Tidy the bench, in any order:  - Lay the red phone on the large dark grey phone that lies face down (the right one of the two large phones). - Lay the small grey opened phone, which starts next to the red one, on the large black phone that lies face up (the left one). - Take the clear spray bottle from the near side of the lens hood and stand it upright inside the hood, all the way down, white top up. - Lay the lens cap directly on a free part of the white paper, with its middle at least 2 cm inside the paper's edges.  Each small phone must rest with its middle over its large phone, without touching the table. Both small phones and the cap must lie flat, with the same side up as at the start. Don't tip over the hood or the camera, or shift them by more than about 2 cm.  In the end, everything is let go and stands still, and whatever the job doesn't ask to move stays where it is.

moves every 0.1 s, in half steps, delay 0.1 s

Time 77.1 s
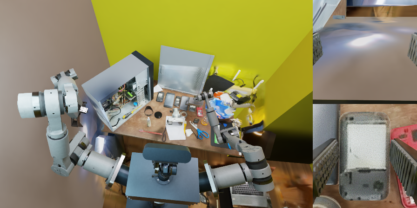C557 R574793436510591540597500477054e602751349 L396716362500600500491500400081e434596314

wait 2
R494500506e494496504
R479500519500502502500e481488513
R458498534500504504500e463476522
R436496545e444464531
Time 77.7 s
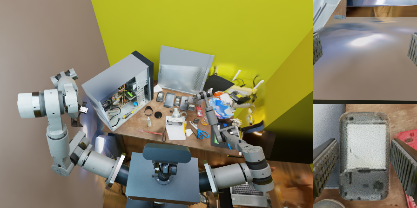C557 R571793439509591540597501476054e599749351 L396716362500600500491500400081e434596314

R418494550500502504500e430454535
R404494548e420446534
R396494541e417438530
R390492531e417434526
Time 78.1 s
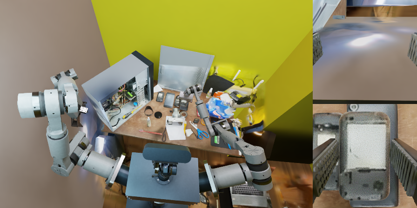C557 R551793450508591540597503474054e583739358 L396716362500600500491500400081e434596314

R393492519500496498500e421434520
R401494509500492496500e427438513
R418494502500492496500e440448505
R438494497e454460502
